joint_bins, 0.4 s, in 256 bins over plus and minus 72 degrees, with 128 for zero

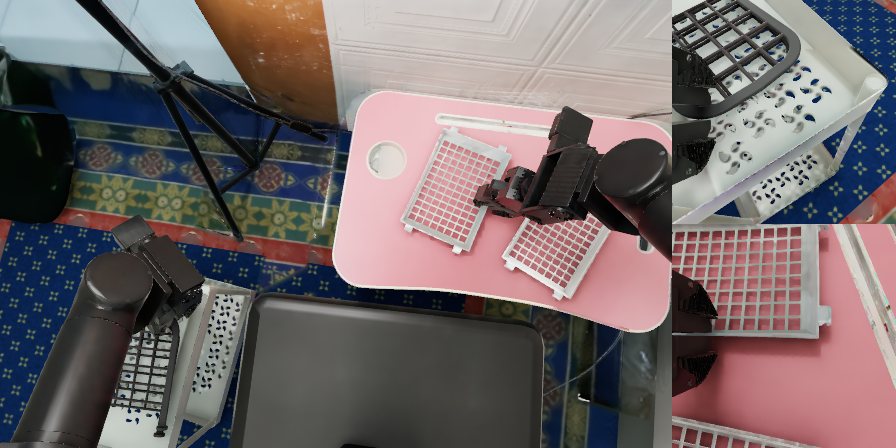R joints -25 -20 50 -46 -91 34 -25, 335 -159 24, 10 21 -97, -32 -92 -23, 2. L joints 17 15 7 -76 70 41 68, 62 404 44, -35 34 -87, 65 -59 -48, 13. Camera 129 35 867, 17 10 -98, 10 -99 -8

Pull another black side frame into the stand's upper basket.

128 128 128 128 128 128 128 0 128 130 125 129 130 126 128 0
